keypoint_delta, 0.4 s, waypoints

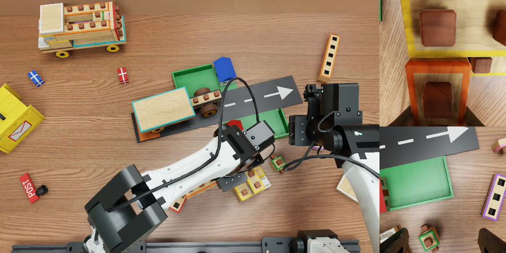R 279 729 261, -2 90 43, 100 0 4, 62. L 89 825 163, 1 100 -2, 43 -2 -90, 31. Camera 899, 0 94 34, 100 0 0

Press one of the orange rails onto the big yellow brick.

R500500500504500500495500500 L497520496479500526505498469
